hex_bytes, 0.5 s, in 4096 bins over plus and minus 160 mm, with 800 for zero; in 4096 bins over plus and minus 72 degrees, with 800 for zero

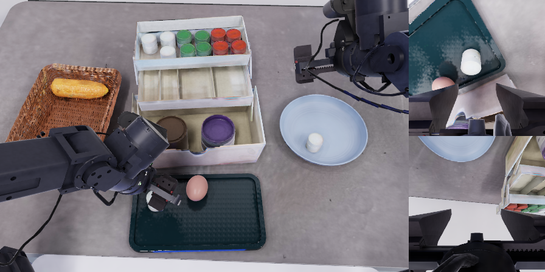R 217 485 490, -16 71 69, -98 -1 -21, 87. L -105 639 317, 19 92 34, -86 -2 52, 54. Camera 715, 0 83 56, 100 0 0

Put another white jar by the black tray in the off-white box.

8008008008008008000079157BB9707FF7FF800C96
